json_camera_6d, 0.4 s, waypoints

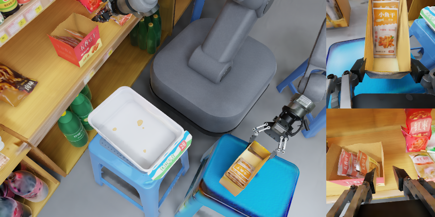R -268 -369 1105, -69 -2 73, 48 -76 43, 37. L 319 160 949, -61 78 14, -72 -62 32, 71. Camera 960, 2 -48 -88
{"right": {"position": [-0.268, -0.369, 1.105], "rotation": [-0.547, -0.645, -0.534, 0.477, -0.764, 0.434], "gripper": 0.037}, "left": {"position": [0.319, 0.160, 0.949], "rotation": [-0.337, -0.095, -0.937, -0.717, -0.619, 0.321], "gripper": 0.071}}

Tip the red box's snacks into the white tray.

{"right": {"position": [-0.268, -0.369, 1.105], "rotation": [-0.546, -0.646, -0.533, 0.479, -0.763, 0.434], "gripper": 0.036}, "left": {"position": [0.315, 0.158, 0.937], "rotation": [-0.331, -0.110, -0.937, -0.717, -0.616, 0.325], "gripper": 0.030}}
